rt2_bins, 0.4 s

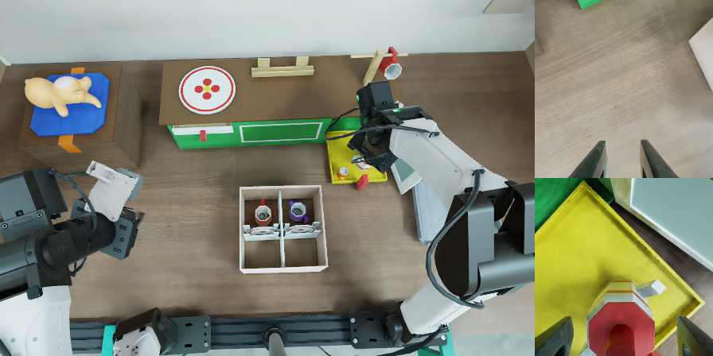R 389 -238 83, 23 -22 -95, -71 -71 -1, 58. L 214 261 230, 46 -20 -87, -40 -92 0, 19. Camera 68 28 791, 35 -1 -94, -3 -100 0

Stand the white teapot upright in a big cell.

0 129 127 124 128 128 128 96 128 128 128 128 128 128 200
